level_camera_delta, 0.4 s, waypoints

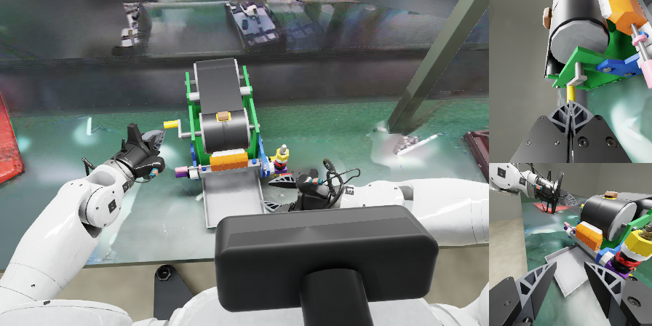R 64 724 334, -80 47 37, 41 0 91, 48. L -207 696 490, 37 33 87, 6 93 -37, 0. Camera 872, 0 87 50, 100 0 0

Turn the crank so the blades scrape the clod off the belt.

R577487516500491499501 L500500500500500500500
